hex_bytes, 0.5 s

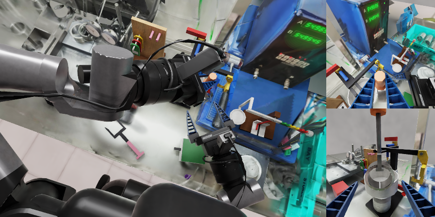R 165 669 176, -35 0 94, 94 0 35, 89. L 150 504 213, 81 50 30, 35 0 -94, 18. Camera 882, 6 96 26, 100 -6 0

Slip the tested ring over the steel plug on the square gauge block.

7F77F89488008008001C87FE7F97FF800800800FFF
